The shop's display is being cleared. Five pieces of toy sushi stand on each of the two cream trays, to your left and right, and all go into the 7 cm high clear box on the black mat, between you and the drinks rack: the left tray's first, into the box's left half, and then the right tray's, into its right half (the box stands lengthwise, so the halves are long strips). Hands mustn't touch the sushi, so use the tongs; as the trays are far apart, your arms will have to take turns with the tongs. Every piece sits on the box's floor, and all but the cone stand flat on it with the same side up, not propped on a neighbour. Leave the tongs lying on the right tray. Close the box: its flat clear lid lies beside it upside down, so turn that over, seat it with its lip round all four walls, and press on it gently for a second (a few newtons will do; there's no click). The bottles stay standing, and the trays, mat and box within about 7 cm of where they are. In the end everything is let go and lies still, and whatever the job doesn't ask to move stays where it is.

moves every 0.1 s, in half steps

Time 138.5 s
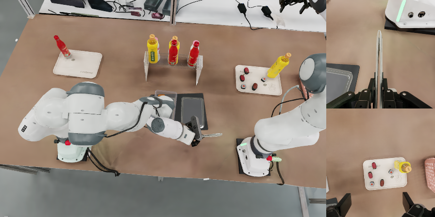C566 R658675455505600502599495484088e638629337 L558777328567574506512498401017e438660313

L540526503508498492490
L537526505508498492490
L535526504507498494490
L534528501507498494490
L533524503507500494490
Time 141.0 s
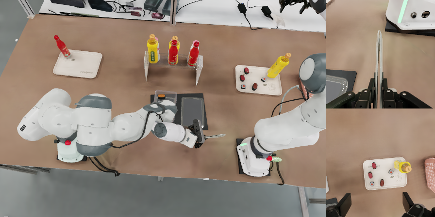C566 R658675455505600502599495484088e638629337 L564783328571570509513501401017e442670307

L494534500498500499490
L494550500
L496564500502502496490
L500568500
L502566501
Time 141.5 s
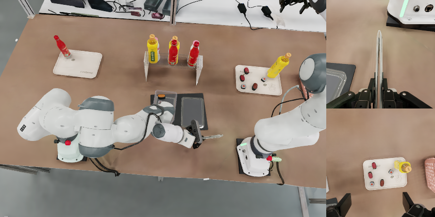C566 R658675455505600502599495484088e638629337 L562789329571570509514498401017e443673307

L508548497
L513530495505504498490
L518518492505504498490
L518512492503504497490
L516512494503504497540
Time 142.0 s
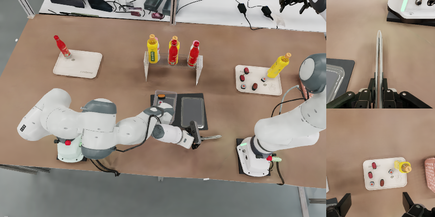C566 R658675455505600502599495484088e638629337 L561792329571570509514498401017e444676306

L513514495505504498540
L512516496505502498540
L510514498504502500535
L507508499503502499523
L504502502503502499511
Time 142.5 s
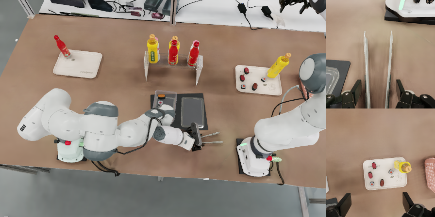C566 R658675455505600502599495484088e638629337 L563794328571569509513499401062e445679305

L500496506
L498496506
L496498505
L496498500
L494500500
L494500500
L494500500
R480512490504508500500 L487476499
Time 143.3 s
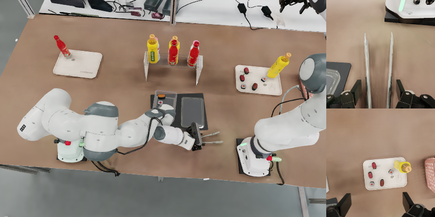C566 R658675455505600502599495484088e638629337 L564794328572569509512500401062e445679305

R461524479508514497500 L480452500
R438536466512522496500 L470428499
R421542450515524495500 L458412496
R420542437518526494500 L448402494500498506500
R423544429518528492500 L436404493500498511500
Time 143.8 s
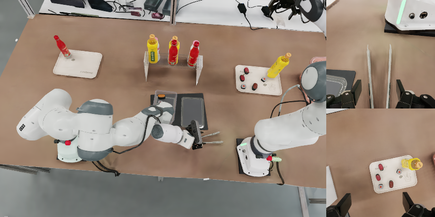C566 R646682452506599508596497471088e636627328 L563782328574567509512501401062e441671304

R430544428519528491500 L424412495503498514500
R432546429519528491500 L416418493503498519500
R452536443515522491500 L427440493502498516500
R453536446515522491500 L417448491503498519500
R452536448516524492500 L409452490504500521500
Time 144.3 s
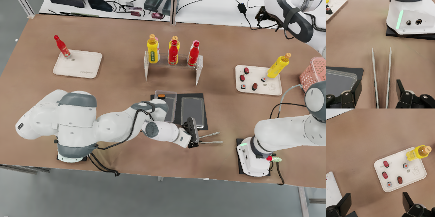C566 R633690443510598515590497456088e633626313 L554770327571570512513504401062e431657304

R444540447519526491500 L400448491507500525500
R456532454515520491500 L413456490504500521500
R456532449515520489500 L403456488505500524500
R455530447517522490500 L397460488506500526500
R447536445519526491500 L386460487509500530500
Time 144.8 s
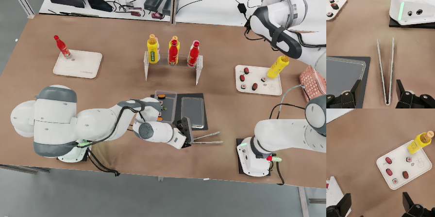C566 R621697436516597521583498444088e631627305 L542763327563576518514512402062e418646302

R459528453516520492500 L402468485505500524500
R461528447515520489500 L399468482505500524500
R463530443515522489500 L394470484504500526500
R458534439516524487500 L389468486507500529500
R467526449515518489500 L405474484503502525500
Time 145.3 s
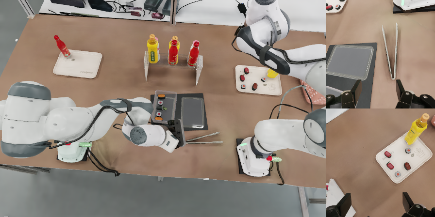C566 R611705428523594524574499433088e629628297 L527756326553581526513523404062e403637303

R468526446515518489500 L406474482501500524500
R470528442515520489500 L403472484498500525500
R466532436516522487500 L396462479500498526500e442442755
R475524446514518486500 L419454475494500519500
R476524442514518486500 L421446467493502517500
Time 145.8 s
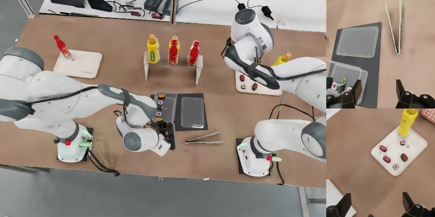C566 R602712418531592525565499424088e626630292 L511754325539586533510531406062e394628326

R478526439514518486500 L417446476498500516500
R475530431514520486500 L409444484504498517500e438496634
R483522441512516488500 L430448491502498512500e444498589
R485520437512516488500 L433444500504498510500
R484522435512518488500 L429444509507496514500
